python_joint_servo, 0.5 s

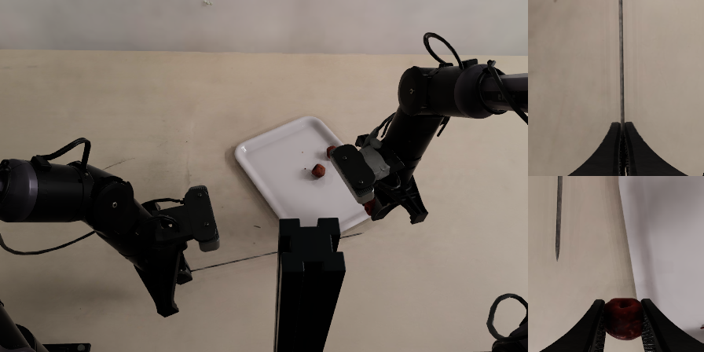R joints 13 101 -56 13 52 -102, 261 -166 69, -8 13 -99, 92 39 -2, 23. L joints -47 77 -26 -17 29 44, 137 122 67, 8 -29 -95, -96 -29 0, 1. Camera -176 -1 687, 62 1 -78, 2 -100 0
right.servo_j([0.226, 1.759, -0.975, 0.231, 0.907, -1.773])
right.gripper.move(0.023)
left.servo_j([-0.815, 1.339, -0.455, -0.298, 0.512, 0.765])
left.gripper.move(0.001)

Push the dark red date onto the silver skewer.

right.servo_j([0.152, 1.677, -0.873, 0.294, 0.825, -1.871])
right.gripper.move(0.022)
left.gripper.move(0.000)
